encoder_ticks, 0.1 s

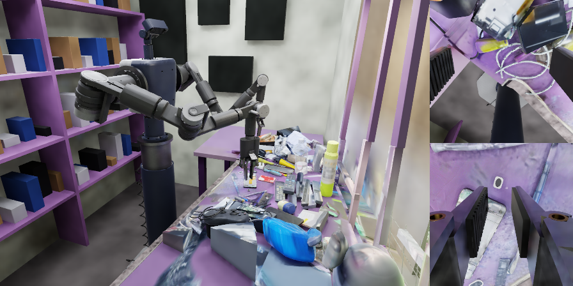R joints -24 101 33 -48 47 99 100, 512 -17 77, 1 0 -100, -78 -63 -1, 20. L joints -129 -106 88 -103 23 144 -32, 446 414 151, -8 0 -100, 67 -74 -5, 74. Camera 757 -1145 664, -32 88 -34, 94 35 0
1776,3198,2428,1498,2578,3172,3181,20,586,844,3047,878,2308,3691,1683,74

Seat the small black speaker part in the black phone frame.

1749,3213,2430,1555,2550,3123,3305,21,586,844,3047,878,2308,3691,1683,74
